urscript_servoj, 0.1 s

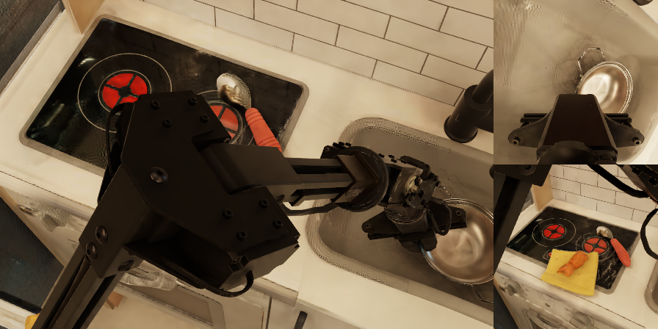R joints -35 34 14 -28 24 -34, 307 -253 44, 15 -36 -92, 36 -85 39, 7. Camera 33 -168 666, 41 17 -90, 39 -92 0
servoj([-0.6053, 0.5935, 0.2415, -0.4830, 0.4136, -0.5967])
rq_move(223)

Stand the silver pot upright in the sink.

servoj([-0.6039, 0.6235, 0.2355, -0.5467, 0.3873, -0.5363])
rq_move(255)
